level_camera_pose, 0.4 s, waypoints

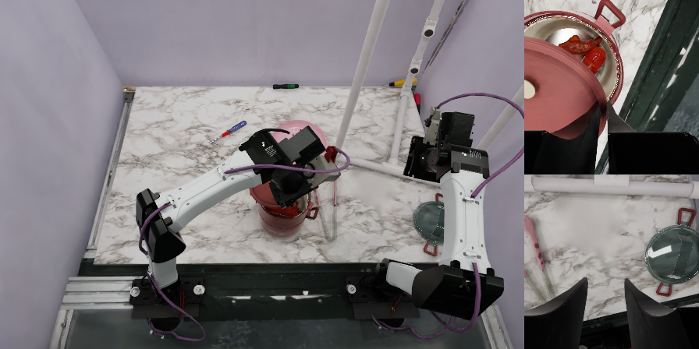R 415 749 433, 13 83 54, 97 0 -23, 39. L 77 749 345, 39 92 8, 32 -6 -95, 7. Camera 972, 1 87 49, 100 -1 0
R604687358513583554597500477039 L519687336539592508532494405007

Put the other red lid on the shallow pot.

R604687358514583554597499476038 L526692332532595507534495406000
